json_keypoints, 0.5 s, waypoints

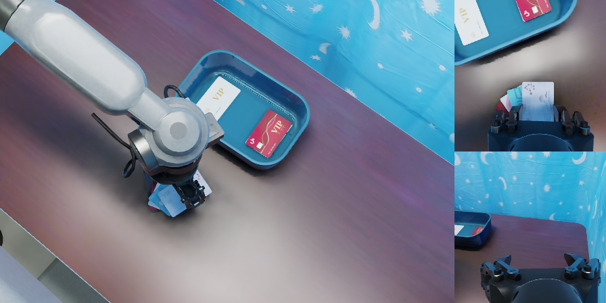R 295 -335 228, 78 22 -59, 27 -96 0, 89. L 323 21 51, 0 0 -100, -28 -96 0, 53. Camera 166 -211 1092, 24 20 -95, 64 -77 0
{"right": {"points": [201.7, -361.7, 298.2, 280.2, -282.4, 227.9, 310.0, -387.7, 227.7]}, "left": {"points": [322.9, 20.7, 171.2, 312.8, -14.5, 51.2, 333.4, 55.6, 51.1]}}

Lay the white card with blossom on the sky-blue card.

{"left": {"points": [316.7, 35.5, 157.0, 306.8, 1.9, 37.1, 326.9, 68.6, 37.0]}}
